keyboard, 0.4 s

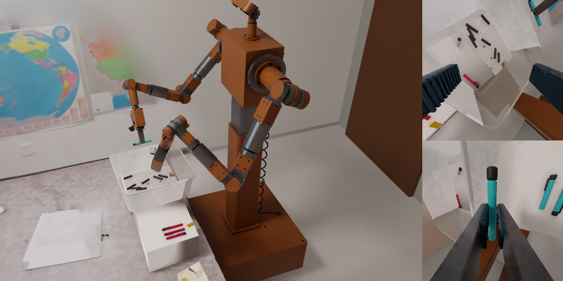R -344 1142 1669, 18 85 -49, -29 53 80, 9. L -222 1076 1416, -21 84 50, 31 -43 85, 88. Base. Camera 1408, 0 56 83, 100 0 0

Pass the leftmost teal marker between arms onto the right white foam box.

R> a18 f79 w36 i21 j8 x9 L> d29 f61 s14 k22 e29 l2
